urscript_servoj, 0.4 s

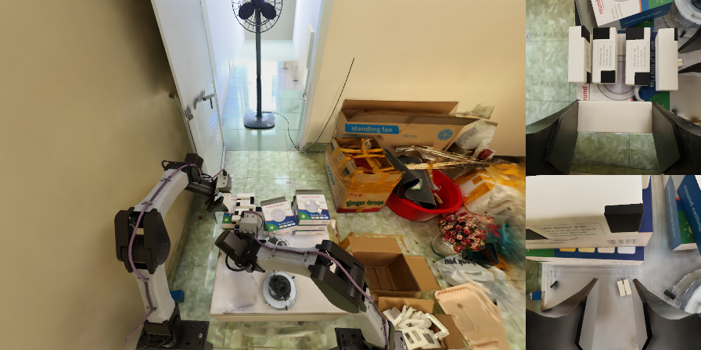R joints 65 125 88 -16 47 50, 311 108 63, 83 6 -55, 2 -100 -9, 34. L joints -2 113 100 -65 53 85, 411 183 176, 10 -80 -59, -99 -2 -15, 71. Camera -77 23 837, 69 3 -72, 4 -100 0
servoj([1.1316, 2.1784, 1.5276, -0.2753, 0.8154, 0.8756]) # right
rq_move(154) # right
servoj([-0.0334, 1.9715, 1.7503, -1.1385, 0.9178, 1.4849]) # left
rq_move(47) # left

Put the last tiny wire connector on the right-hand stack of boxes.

servoj([-0.0331, 1.9665, 1.7489, -1.1623, 0.9371, 1.4789]) # left
rq_move(92) # left
